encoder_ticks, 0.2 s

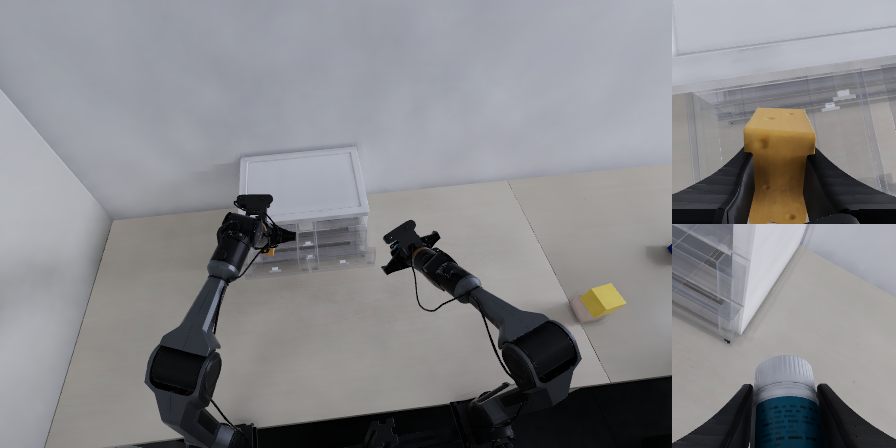R joints 14 89 -54 -24 14 12, 402 -167 175, 70 16 -69, 41 -88 22, 34. L joints -23 98 -92 6 60 -11, 418 172 259, 48 -6 -87, -15 -99 -1, 24. Camera -109 37 1043, 57 -4 -82, -10 -99 -2
2204,3066,1433,1774,2210,2181,34,1787,3161,1003,2120,2734,1918,24

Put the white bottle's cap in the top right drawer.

2228,3077,1301,1833,2360,2173,30,1788,3164,996,2109,2725,1928,20
